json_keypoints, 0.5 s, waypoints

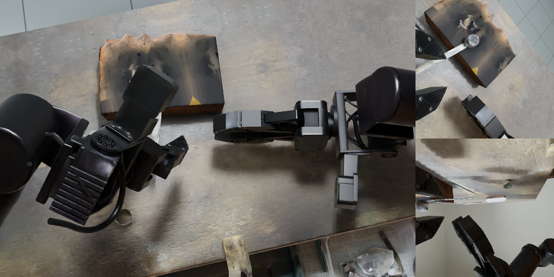R 414 -27 79, 8 99 -8, 4 7 100, 28. L 400 61 106, 42 -30 -86, -62 -78 -2, 42. Camera 143 16 971, 28 -2 -96, -8 -100 0
{"right": {"points": [403.7, -145.7, 87.9, 412.9, -28.3, 54.8, 414.8, -24.8, 102.9]}, "left": {"points": [350.3, 97.6, 209.2, 381.1, 36.9, 105.6, 419.4, 85.3, 107.0]}}

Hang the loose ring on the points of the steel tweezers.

{"right": {"points": [402.5, -144.5, 88.9, 411.5, -26.9, 55.9, 413.7, -23.6, 105.0]}, "left": {"points": [306.2, 131.6, 180.6, 273.9, 118.8, 60.9, 329.0, 157.5, 60.8]}}
